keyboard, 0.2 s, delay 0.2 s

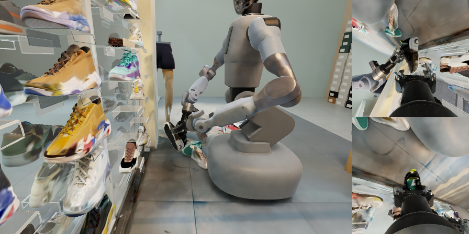R 22 512 1146, -29 85 -44, 59 -20 -78, 78. L -5 402 1065, -47 37 81, -73 35 -58, 84. Camera 831, 0 30 95, 100 0 0

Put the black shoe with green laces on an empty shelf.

R> x40 L> a12 f10 w19 z4
